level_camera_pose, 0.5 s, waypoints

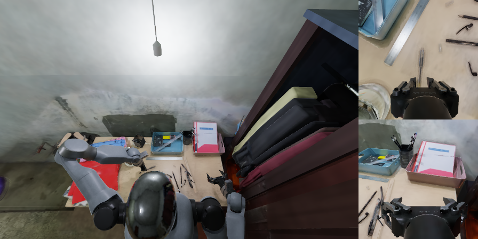R 280 1097 355, -21 59 78, 97 2 25, 102. L -261 1195 407, 13 99 4, 51 -3 -86, 28. Camera 1238, 1 79 62, 100 -2 0
R570774339479559578597502525102 L435799352513599504551497414028

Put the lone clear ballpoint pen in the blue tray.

L437802354501600500543500410026
